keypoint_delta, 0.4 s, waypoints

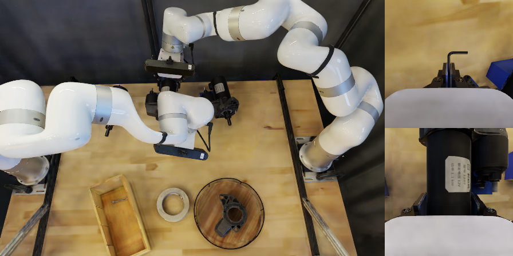R -109 901 617, -14 92 -37, -99 -14 4, 63. L -87 908 414, -35 92 18, -93 -36 4, 4. Camera 998, -1 90 43, 100 1 0

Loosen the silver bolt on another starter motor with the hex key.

R500500500459494501541506498 L477494503542517498535507499
